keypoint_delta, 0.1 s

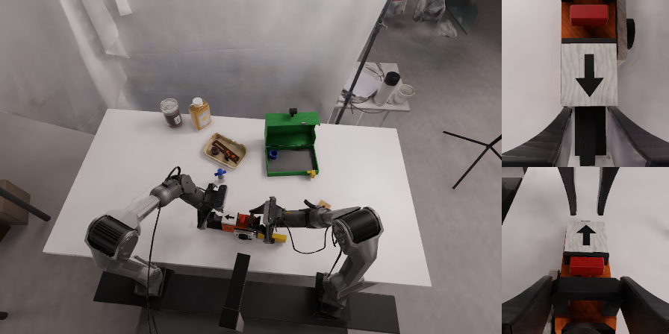R 10 958 353, -88 45 14, 16 0 99, 52. L -111 954 372, 46 89 -8, -17 0 -99, 24. Camera 1059, 0 86 51, 100 -1 0

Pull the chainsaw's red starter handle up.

R499500499507500540494500459 L519491495513494503511494494
